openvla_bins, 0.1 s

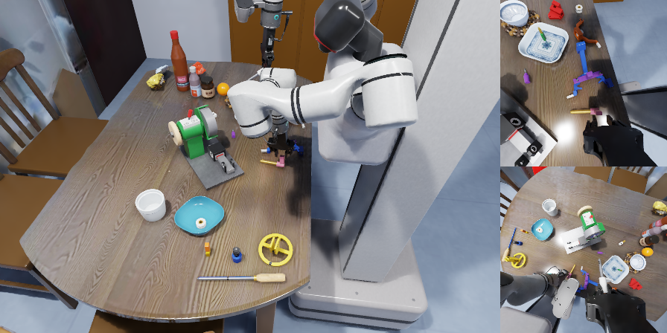R 48 -311 990, -6 68 73, -18 -73 66, 16. L 107 -45 1070, 13 56 82, 95 18 -27, 30. Camera 807, -1 -70 -71

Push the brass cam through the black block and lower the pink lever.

128 128 128 128 128 128 0 128 129 130 128 128 128 115
